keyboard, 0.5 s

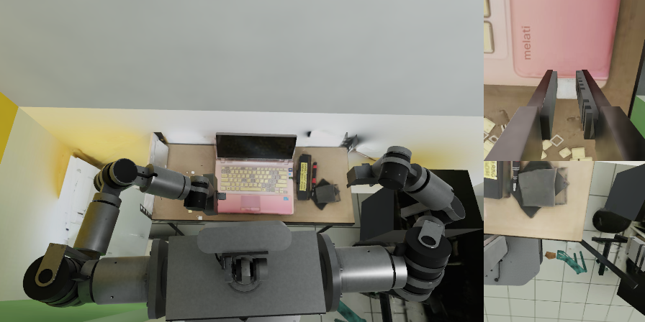R 439 1103 346, -1 100 1, 100 1 6, 78. L -93 1301 333, 14 99 1, 4 1 -100, 13. Camera 1351, 1 93 37, 100 -1 0

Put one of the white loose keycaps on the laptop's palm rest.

L> d14 f18 s4 q2 x6
